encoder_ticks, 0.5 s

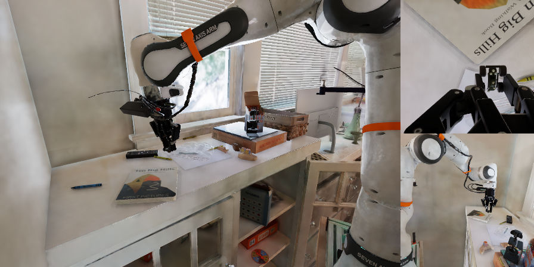R joints -14 10 26 -103 -15 108 114, 584 63 98, -4 -17 -98, 99 -15 -2, 31. Camera 136 528 332, 54 -79 -29, -83 -56 -2
1885,2161,2347,872,1878,3272,3350,31

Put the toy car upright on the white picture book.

1969,2235,2394,890,1815,3332,3323,0
